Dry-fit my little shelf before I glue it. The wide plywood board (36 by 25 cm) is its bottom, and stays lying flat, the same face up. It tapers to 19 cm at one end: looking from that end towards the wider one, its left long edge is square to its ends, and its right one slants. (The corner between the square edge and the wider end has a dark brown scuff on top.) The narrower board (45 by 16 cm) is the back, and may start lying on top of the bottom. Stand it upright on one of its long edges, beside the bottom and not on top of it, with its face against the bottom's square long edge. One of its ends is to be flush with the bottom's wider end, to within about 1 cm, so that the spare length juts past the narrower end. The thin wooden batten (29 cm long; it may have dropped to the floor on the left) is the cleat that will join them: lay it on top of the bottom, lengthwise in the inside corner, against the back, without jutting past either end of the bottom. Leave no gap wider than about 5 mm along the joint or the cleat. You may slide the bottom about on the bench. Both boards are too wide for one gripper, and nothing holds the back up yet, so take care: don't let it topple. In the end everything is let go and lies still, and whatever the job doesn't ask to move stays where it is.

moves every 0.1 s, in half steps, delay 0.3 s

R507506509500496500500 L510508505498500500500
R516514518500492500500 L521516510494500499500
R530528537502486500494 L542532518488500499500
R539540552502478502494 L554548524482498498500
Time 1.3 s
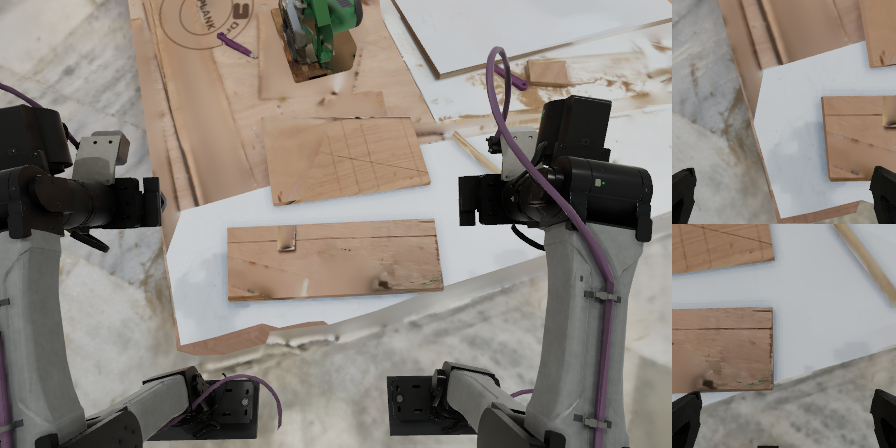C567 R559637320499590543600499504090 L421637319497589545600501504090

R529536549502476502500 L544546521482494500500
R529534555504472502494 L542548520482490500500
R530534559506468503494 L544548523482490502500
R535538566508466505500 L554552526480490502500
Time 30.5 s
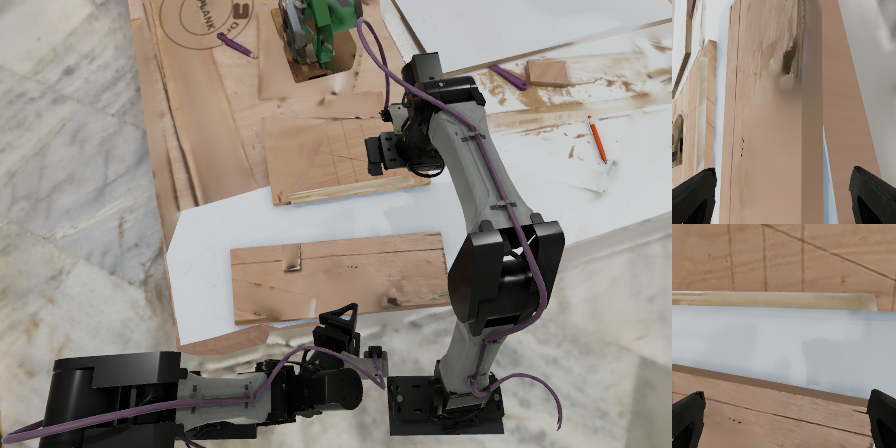C567 R524667351479597515596518521086 L509694285547549573508580441068

R461548466474510475500 L484528502507498507500
R461548466476510475500 L481524506508498505500
R463550466477510473500 L481522510510498505500
R457556465477510471500 L479528512509498507500
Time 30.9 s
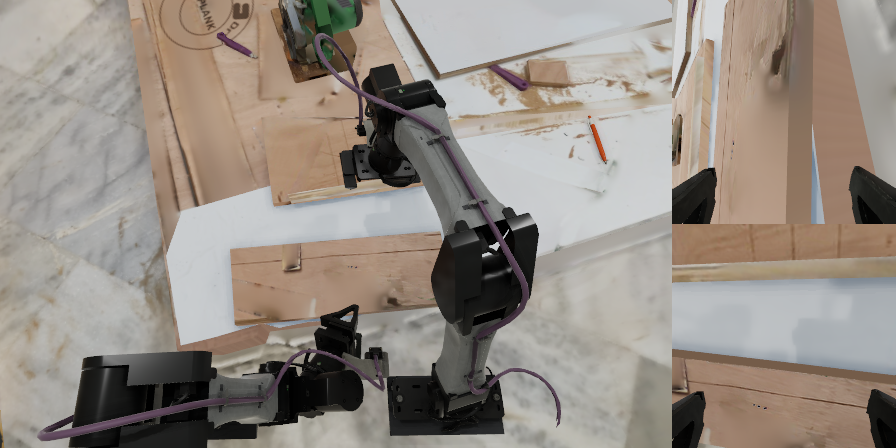C567 R514671345485599505598514516086 L509697285547548574509581442068

R451572467479506474500 L478528514511498509500
R457582467480506476500 L480520518511498507500
R470578477486506478500 L480516520509496507500
R481580486490506481500 L478514518509496507500
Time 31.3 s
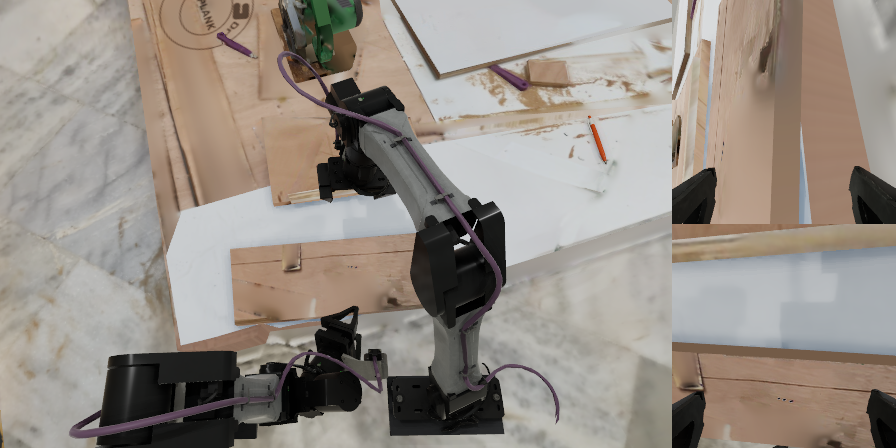C567 R505676340491600496599509513086 L509700285548546574509582443068

R489578491494504483500 L478512514507496507500
R492576495495502485500 L477514512507498509500
R494570497497500486500 L475514511507498511500
R494562499497500486500 L475516510505498511500
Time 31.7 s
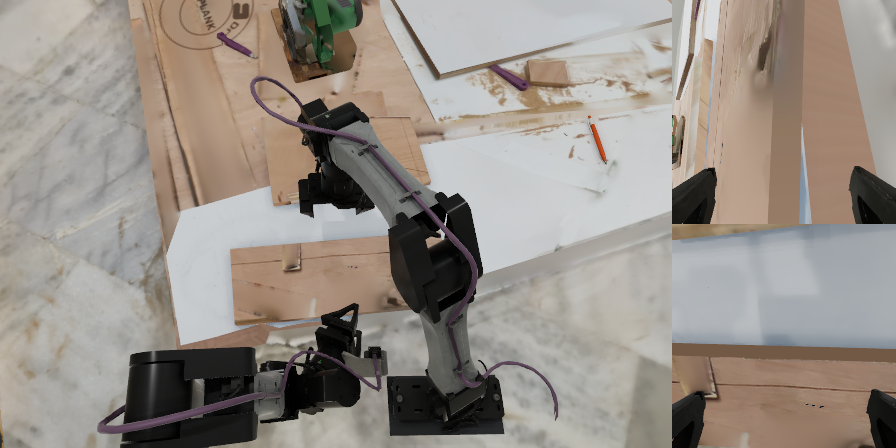C567 R498684336495599490599506510086 L510701287548544576510583445068

R500550498497498486500 L475518508505498511500
R502548496495498485500 L475518506505498511500
R507548495495498485500 L475520506503498512500
R505550492493498485500 L479514506503498510500
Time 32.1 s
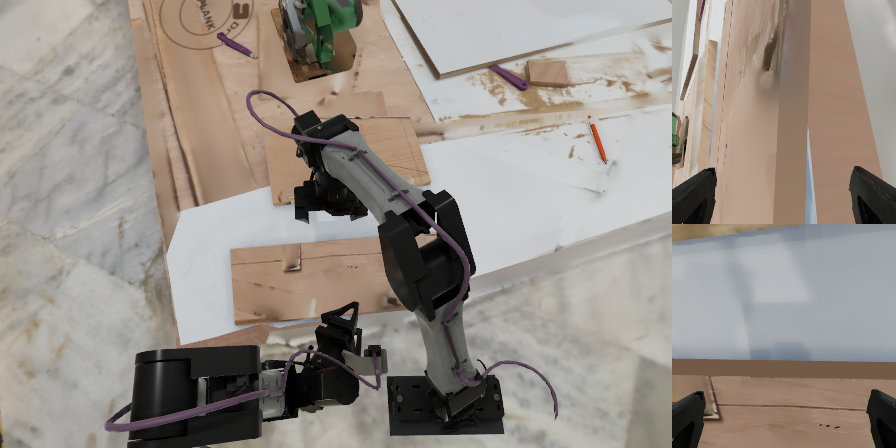C567 R495690335495599491599506509086 L510701288548543576511584446068

R505552490493498485500 L489504505504496504500
R503552490493498485500 L492504501
R507548491493498485500 L496502500
R507542491495498485500
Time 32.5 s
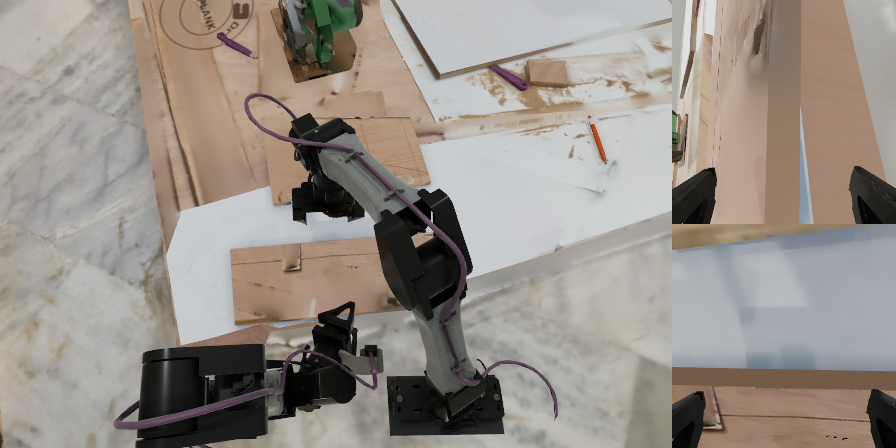C567 R494692336495599491599506509086 L507703288547544577508585447068

R511538491495498485500
R511536491493498485500
R511532491493498485500
R513532491493498485500
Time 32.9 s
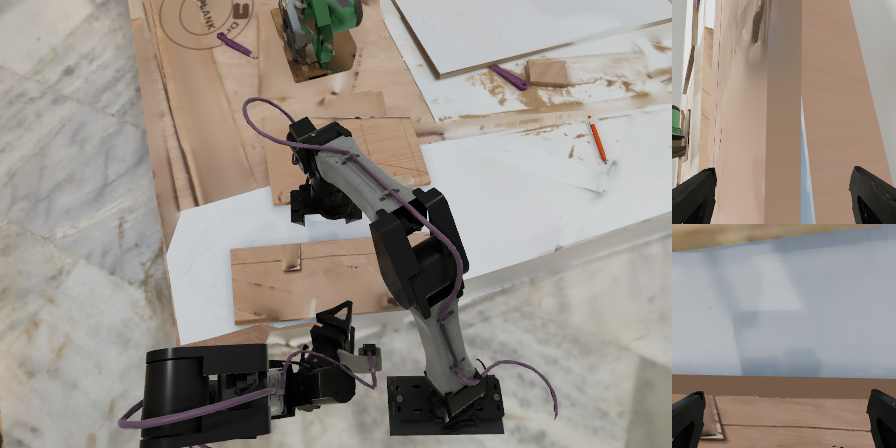C567 R493694336495599491599506509086 L506703289545543578508585448068

R511526493495498485500
R511514495497498490500
R508502499
R504496500
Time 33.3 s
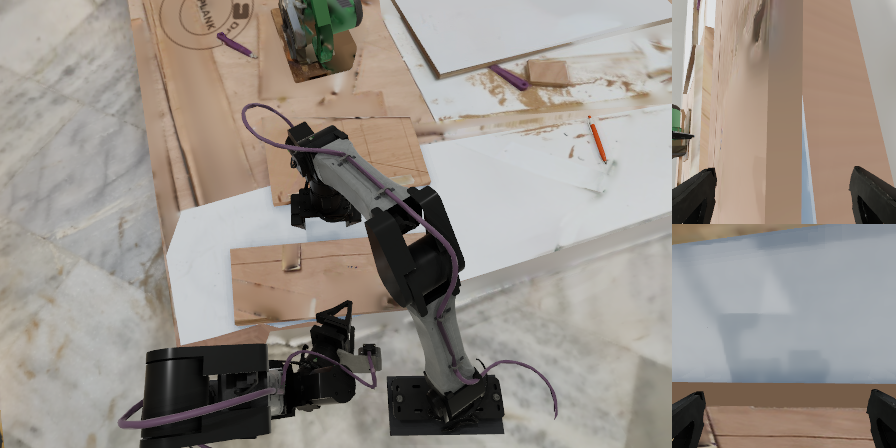C567 R493698335498599489600503509086 L506703289545543578508585449068

R502496502
R500496502
hold
hold
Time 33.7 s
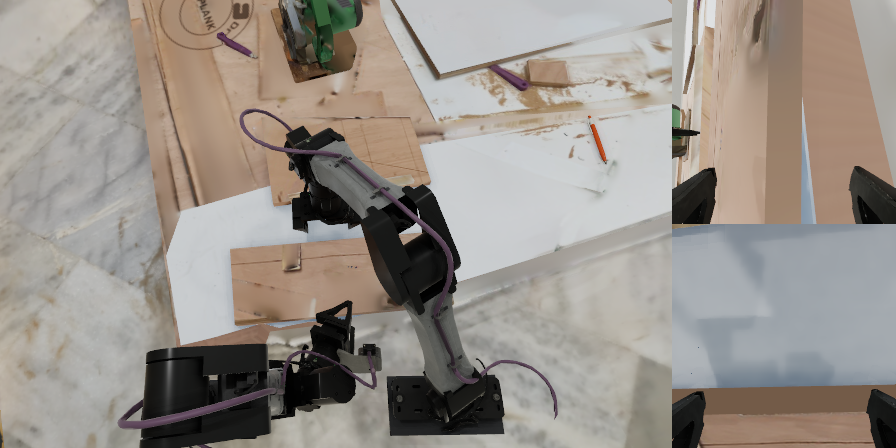C567 R494699334502599488600499510086 L506703289545543578508585448068

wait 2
R498506500
R498510500
R498520498
R498530498
R501534492
R501536488
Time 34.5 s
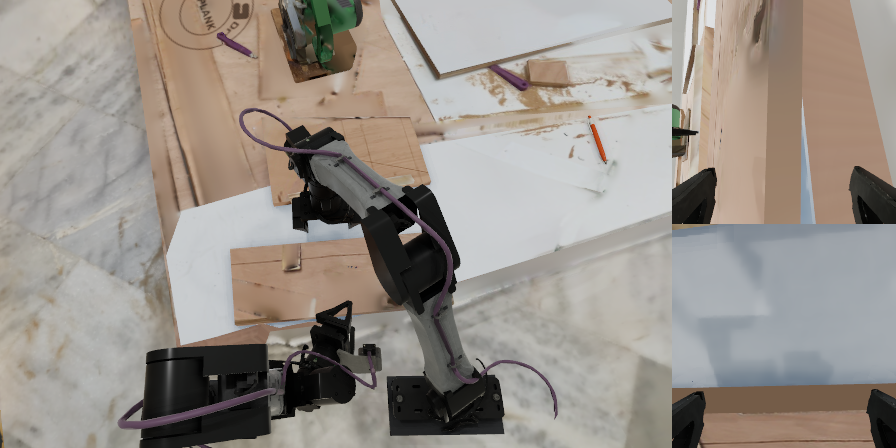C567 R494699334502599488600499510086 L506703289545543578508585448069

R500528484
R498520482
R496512478504498502500
R495504473504496504500
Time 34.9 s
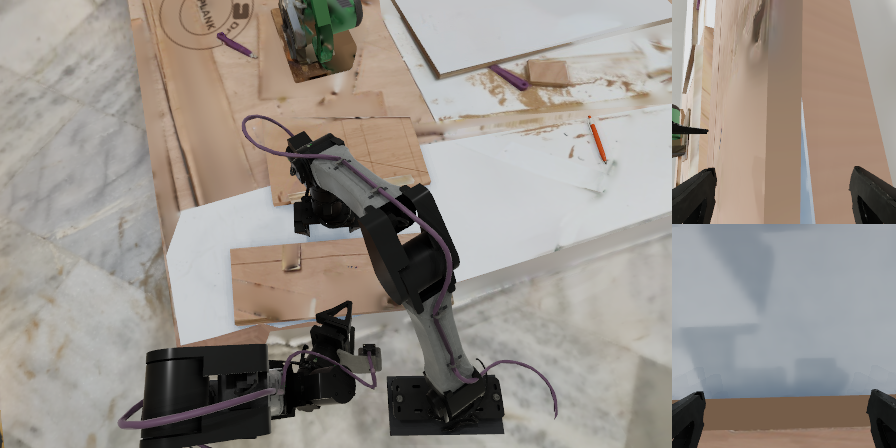C567 R495702333503599487600499510086 L506703289545543578508585448069

R494492475506496505500
R495488467504494504500
R496488459502492502500
R498488456502490502500
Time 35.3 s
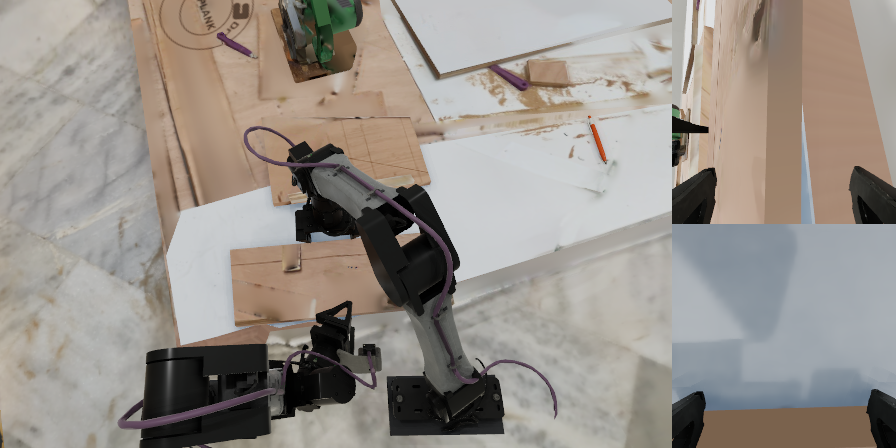C567 R496706330503599487599498510086 L506703289545543578508585448069

R500488462500492502500
R501488466500494502500
R501488470500494502500
R503488468500494502500
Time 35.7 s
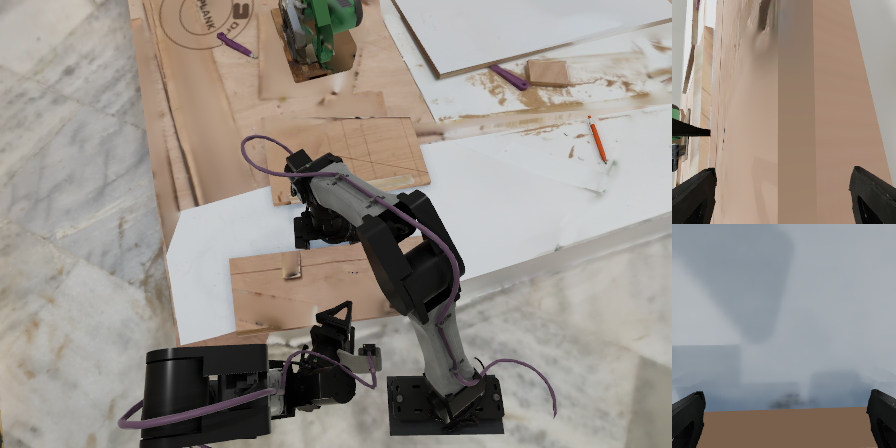C567 R495706327503599489599499513086 L506703289545543578508585448069

R503488468498494502500
R503488468498492502500
R503488468498492502500
R503488468498494502500
